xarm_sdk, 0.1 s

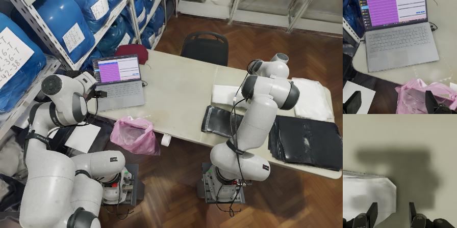R 589 -673 52, 0 0 -100, -27 -96 0, 48. L 351 371 383, 47 1 -88, -2 -100 -2, 89. Camera -164 -15 1160, 46 -1 -89, -2 -100 0
right.set_servo_cartesian([589.4, -673.1, 52.3, -180.0, -0.2, -15.7])
right.set_gripper_position(455)
left.set_servo_cartesian([351.3, 371.3, 383.3, -178.7, -27.7, -1.7])
left.set_gripper_position(850)

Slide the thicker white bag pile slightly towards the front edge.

right.set_servo_cartesian([588.8, -671.3, 39.3, -180.2, -0.2, -15.9])
right.set_gripper_position(462)
